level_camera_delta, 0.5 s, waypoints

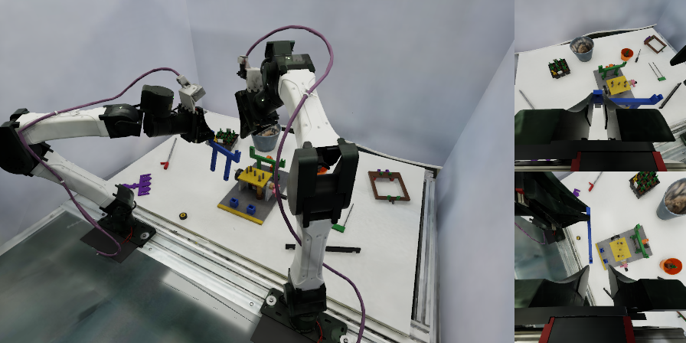R -28 376 637, -58 67 46, 73 18 66, 40. L -152 422 709, 68 30 67, 71 -2 -70, 18. Camera 692, -1 63 77, 100 1 0

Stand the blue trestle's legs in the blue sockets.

R477530491490497500501 L506482500503501492482
